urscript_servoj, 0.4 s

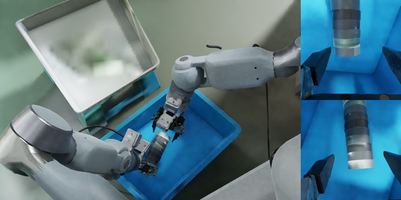R joints -14 66 -60 73 4 -5 -57, 321 37 95, -30 41 -86, 84 55 -2, 72. L joints 154 68 -46 -100 -105 2 1, 255 138 94, -12 -29 -95, -80 -54 27, 74. Camera 113 201 1380, 26 -14 -96, -47 -88 0
servoj([-0.2402, 1.1449, -1.0482, 1.2775, 0.0612, -0.0928, -0.9944]) # right
rq_move(73) # right
servoj([2.6821, 1.1812, -0.7992, -1.7451, -1.8274, 0.0405, 0.0141]) # left
rq_move(70) # left

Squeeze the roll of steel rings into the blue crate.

servoj([-0.1804, 1.0635, -0.9635, 1.4917, 0.0782, -0.2227, -1.0996]) # right
rq_move(70) # right
servoj([2.4509, 1.0987, -0.7931, -1.9509, -1.8330, 0.1336, 0.0074]) # left
rq_move(68) # left
